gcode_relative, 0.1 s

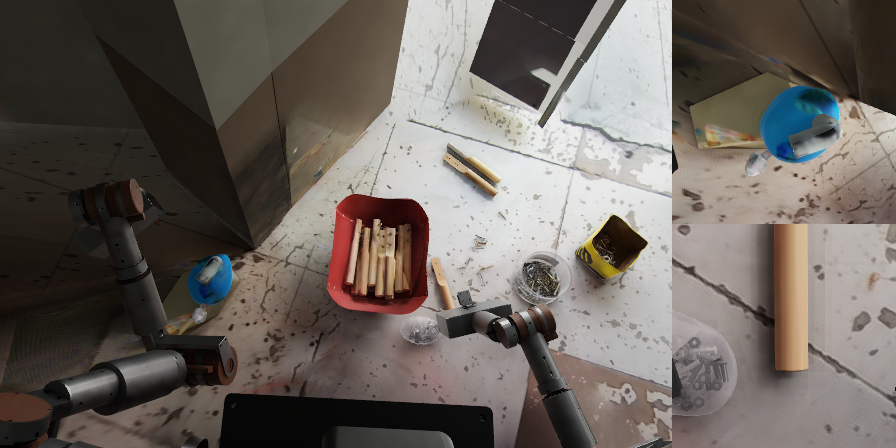R 384 -241 93, 36 11 -92, 28 -96 0, 72. L 451 452 334, 24 0 -97, 64 -75 15, 72. Camera 35 48 1477, 37 1 -93, 5 -100 1

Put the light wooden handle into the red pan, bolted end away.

T1 G91 G1 X0.4 Y0.2 Z-1.1 A0.3 B0.0 C-0.2 S71.4
